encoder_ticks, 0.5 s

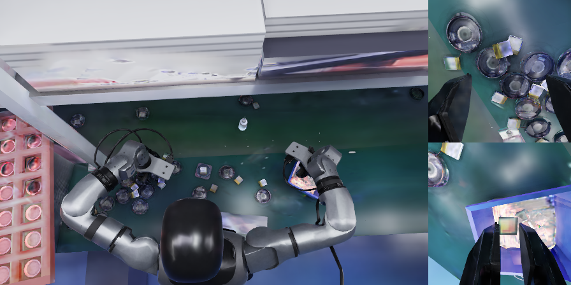R joints -55 -93 54 3 34 47 67, 235 -318 96, 3 14 -99, 73 -68 -7, 16. L joints -110 78 -106 -15 -24 16 -67, 254 159 102, -6 -12 -99, -91 41 1, 65. Camera 6 -29 1000, 36 -1 -93, -4 -100 0
1427,993,2659,2081,2437,2578,2808,16,794,2930,837,1883,1770,2225,1281,65

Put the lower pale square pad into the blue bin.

1503,1035,2705,2189,2378,2493,2745,11,794,2930,837,1883,1770,2225,1281,66
